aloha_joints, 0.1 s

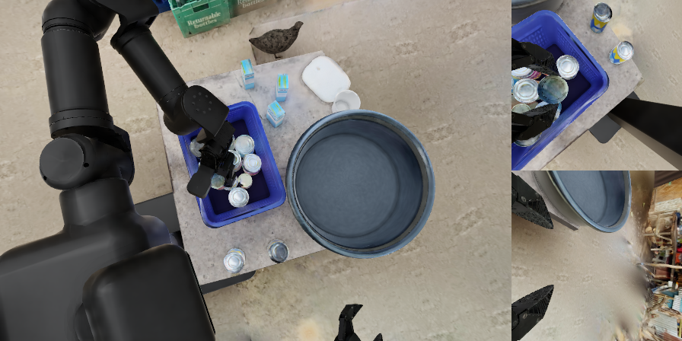R joints 7 -8 -19 -116 12 46 41, 482 -348 205, 78 19 -59, 25 -97 1, 95. L joints 83 95 45 -149 -9 19 -58, 151 189 228, -22 -26 -94, -75 66 -1, 49. Camera 239 81 1113, 4 11 -99, 95 -30 1
[1.455, 1.654, 0.777, -2.601, -0.152, 0.337, -1.018, 0.52, 0.125, -0.136, -0.331, -2.018, 0.204, 0.811, 0.714, 1.00]

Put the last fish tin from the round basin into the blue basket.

[1.483, 1.627, 0.739, -2.611, -0.236, 0.283, -1.033, 0.05, 0.125, -0.136, -0.331, -2.018, 0.204, 0.811, 0.714, 1.00]
